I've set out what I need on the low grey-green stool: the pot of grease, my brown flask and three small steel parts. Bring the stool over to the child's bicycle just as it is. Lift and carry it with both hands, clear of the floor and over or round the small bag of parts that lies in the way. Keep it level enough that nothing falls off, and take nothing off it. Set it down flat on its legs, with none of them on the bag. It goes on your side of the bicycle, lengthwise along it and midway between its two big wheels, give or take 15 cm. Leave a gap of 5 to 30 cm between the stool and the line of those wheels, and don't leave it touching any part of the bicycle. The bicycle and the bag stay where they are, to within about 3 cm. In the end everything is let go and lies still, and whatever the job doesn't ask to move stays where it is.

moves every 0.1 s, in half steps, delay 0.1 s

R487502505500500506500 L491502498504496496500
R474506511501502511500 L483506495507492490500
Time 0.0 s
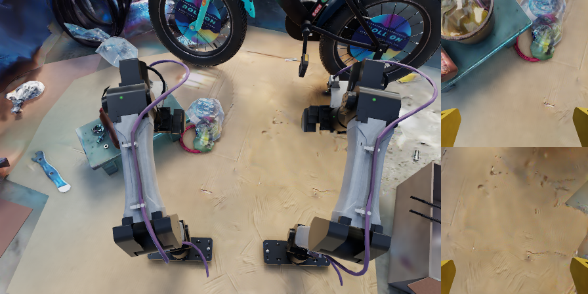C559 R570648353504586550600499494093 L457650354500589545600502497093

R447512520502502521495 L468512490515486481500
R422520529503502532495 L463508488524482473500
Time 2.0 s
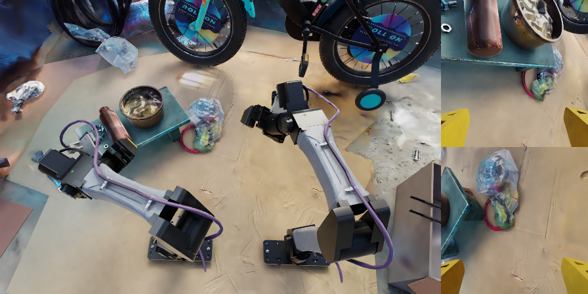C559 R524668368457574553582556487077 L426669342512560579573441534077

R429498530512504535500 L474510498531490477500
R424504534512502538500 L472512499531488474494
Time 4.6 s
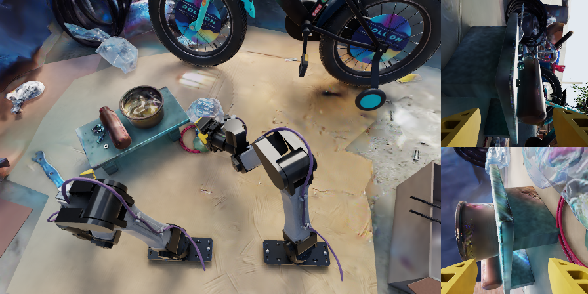C559 R477698387424521562516598487055 L395696339483505598498400505058

R480478519511504515500 L492500500506494500500
R485476516511504512500 L494498500504496501500
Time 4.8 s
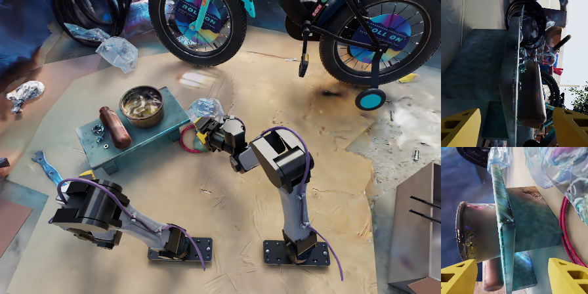C559 R476698388424519562514598487055 L394697338481504598496400504058

R488472513510504509500 L497492500
R488470513510504509500 L499496499
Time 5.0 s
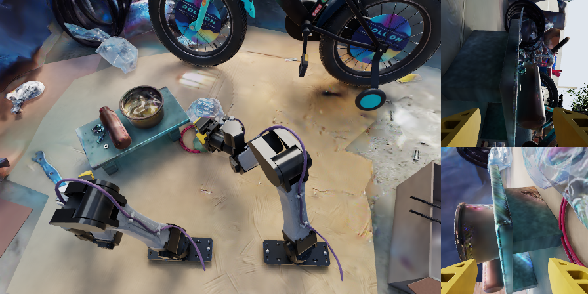C559 R476699388424518562513598487055 L393697338481503598495400503058

R488472513510502507500
R488474511510502507500
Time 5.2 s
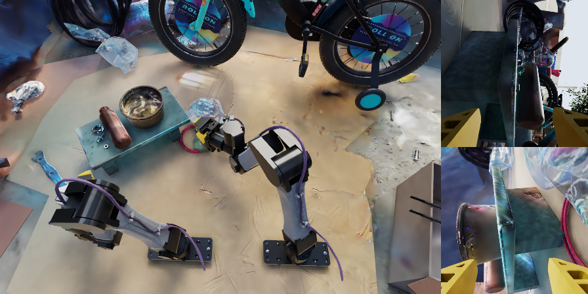C559 R475698389424517563512598487055 L393697338480503598496400502058

R490480508509502505500
R496490504
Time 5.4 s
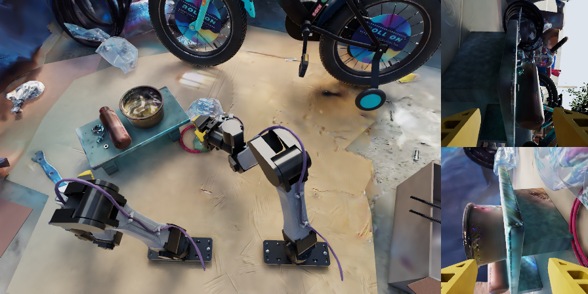C559 R475696390424514563510599490055 L393696338480503598497400502058

hold
hold
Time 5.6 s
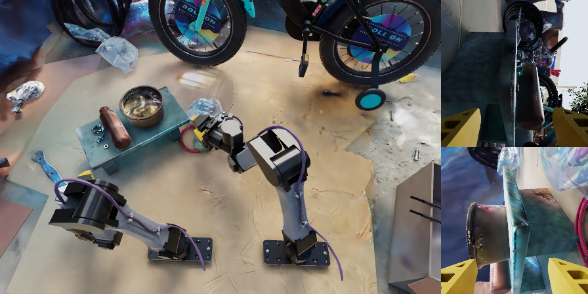C559 R474695390424513564510599491055 L393696338480502598497400502058

hold
hold
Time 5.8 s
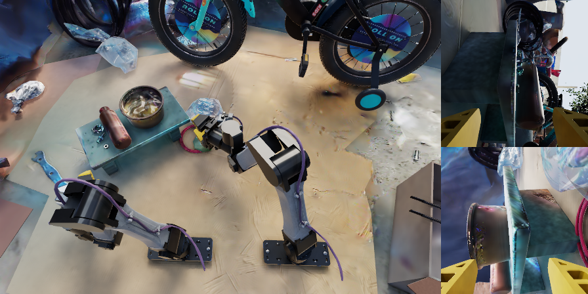C559 R474695390424512564509599492055 L393697338480502598497400502058

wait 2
R493504507 L498504511
R487506515500500503500 L495506520
R474510528503500506500 L486508539
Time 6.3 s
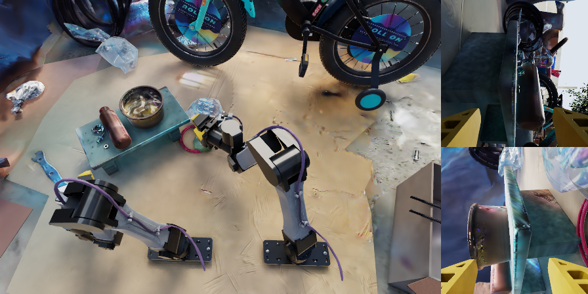C559 R474695391424512564509599492055 L393697339480503598496400502058

R465512536503500506500 L479504553
R454508542505500507500 L468498565503500506500
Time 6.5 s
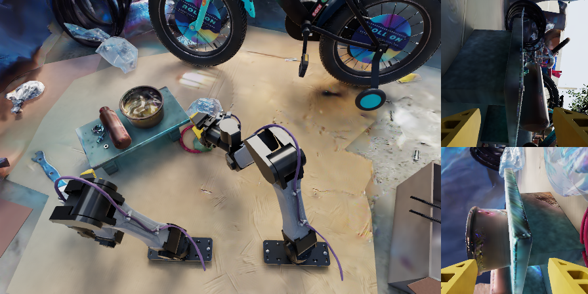C559 R472696394424511564508599493055 L394699342481504598494400503058

R454500542506500508500 L461492564503498506500
R466498529505500507500 L466490547503496506500
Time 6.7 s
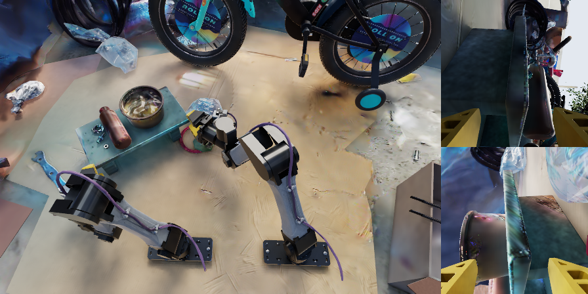C559 R468697397424508564506600494055 L392700347482504598495400503058

R473502524503500506500 L468490538503494506500
R478504521 L470494533502494504500
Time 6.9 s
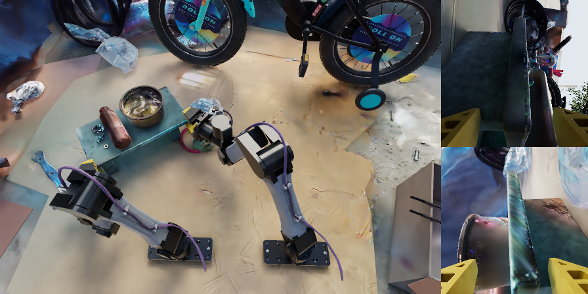C559 R465697400424506564504600496055 L391700351482503598496400502058

R476504521502500504500 L473496535
R482506514 L477492528
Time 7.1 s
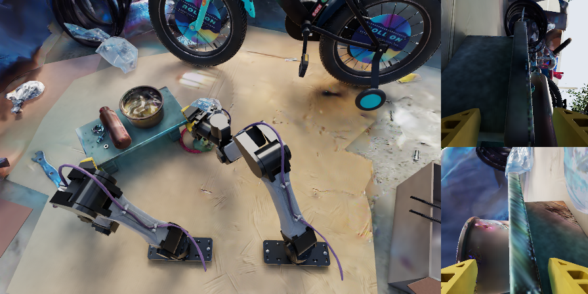C559 R463696402424504565503600497055 L389700353480503598496400502058

R483510509500500503500 L480494525503498503500
R486512509 L480498522
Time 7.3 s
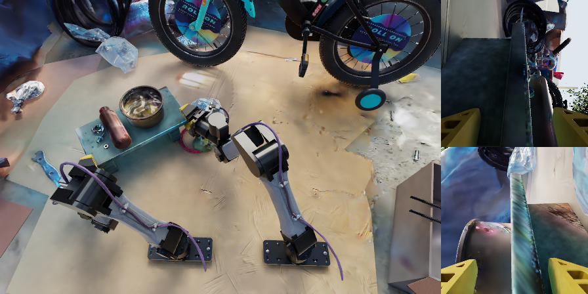C559 R462696404424503565502600498055 L388700355480502598497400502058

R485510511 L481498524
R485508511501500501500 L483492525
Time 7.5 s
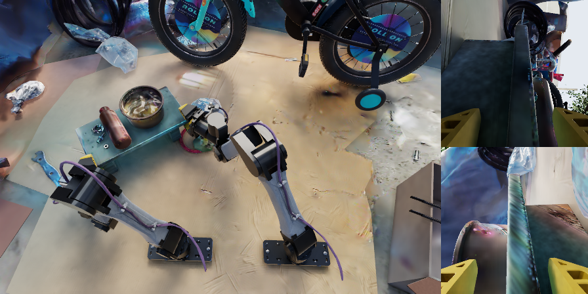C559 R461697405424502565501600498055 L388701356480503598496400502058

R483506509 L483490525
R485510508 L483494525
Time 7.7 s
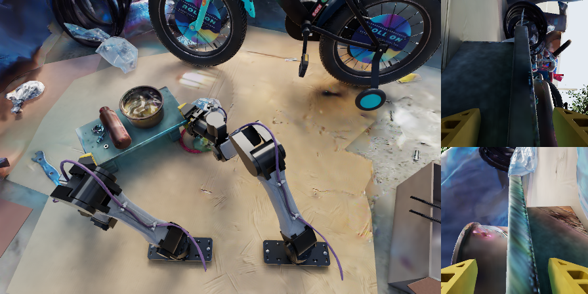C559 R460697406424501565500600499055 L387701357479502598496400501058

R489510503 L485496519
R494510500 L489496515
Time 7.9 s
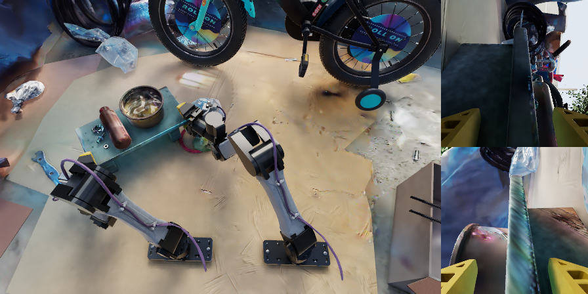C559 R459697407424500565500600500055 L386701358479502598497400501058

R496510499 L491494510
R497510497 L492494509
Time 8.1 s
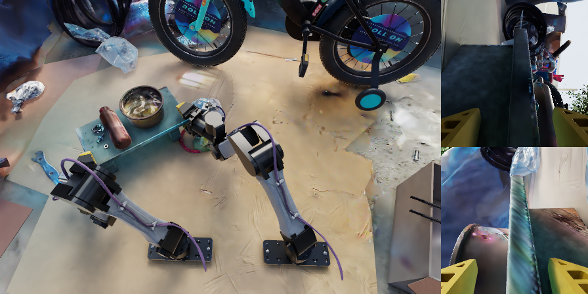C559 R459697407424500565500600500055 L386701359479502598497400501058

R497510497 L492494509
R497512497 L492494509
R497510497 L493496507
